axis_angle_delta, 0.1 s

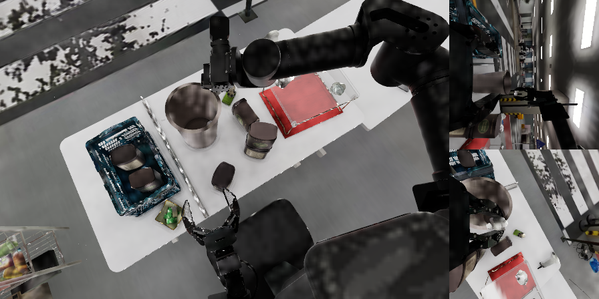R 586 -102 285, 37 -13 -92, -51 -86 -8, 34. L 317 106 293, 97 -23 5, -22 -97 -5, 97. Camera 208 104 956, 25 -16 -95, -54 -84 0

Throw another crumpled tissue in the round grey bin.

right position: -0.1 3.9 -0.2; rotation: -0.22 0.27 0.94 4.9; gripper: 0.0
